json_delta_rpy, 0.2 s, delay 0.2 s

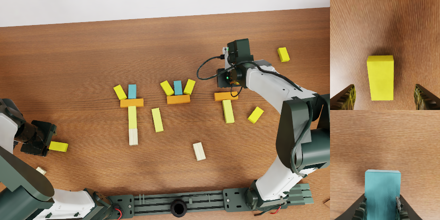R 427 -213 46, 40 -3 -92, 1 -100 3, 28. L 221 430 47, -2 0 -100, 97 -23 -1, 58. Camera 54 31 787, 33 -1 -94, -6 -100 -1

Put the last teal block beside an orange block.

{"right": {"position": {"x": -7.9, "y": -1.1, "z": -14.6}, "rotation": {"roll": 0.6, "pitch": 1.7, "yaw": 0.1}, "grip": 0.00}, "left": {"position": {"x": 0.1, "y": 0.0, "z": -12.2}, "rotation": {"roll": -0.3, "pitch": -0.4, "yaw": 0.2}}}
